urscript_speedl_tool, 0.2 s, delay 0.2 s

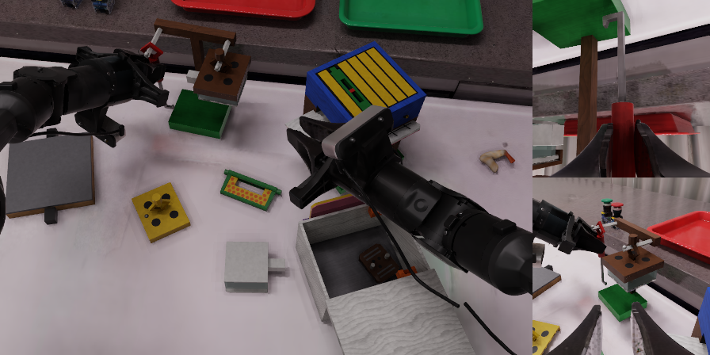R 43 532 386, -68 20 71, 73 1 69, 19. L -175 616 561, 47 57 68, -82 -1 57, 14. Camera 752, 0 86 51, 100 0 0

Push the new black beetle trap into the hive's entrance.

speedl(in_tool([0.000, 0.000, 0.000, 0.00, 0.00, 0.00]), a=5) # right
rq_move(203) # right
speedl(in_tool([-0.001, 0.002, -0.002, 0.00, 0.00, 0.00]), a=5) # left
rq_move(169) # left
